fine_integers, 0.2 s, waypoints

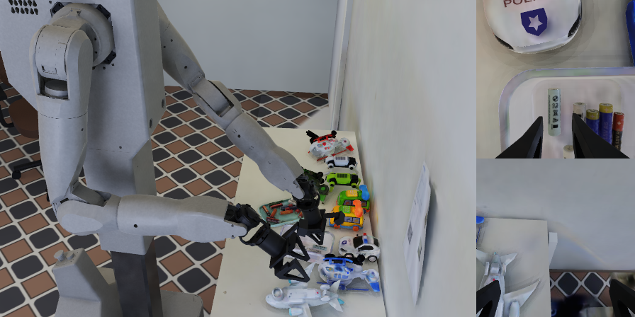R 599 -274 281, 80 -5 -59, 3 -99 13, 90. L 642 93 50, 34 -3 -94, -14 -99 -2, 24. Base. Camera 592 -1277 1303, -14 81 -56, 99 17 0
59852,-27399,28084,27109,1360,13584,8952,64209,9254,5013,30785,-2286,5484,2414,0,0,0

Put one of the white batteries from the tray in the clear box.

59822,-27360,28093,27145,1369,13540,8961,63308,8593,7013,30620,-2390,5232,2455,-18,20,11
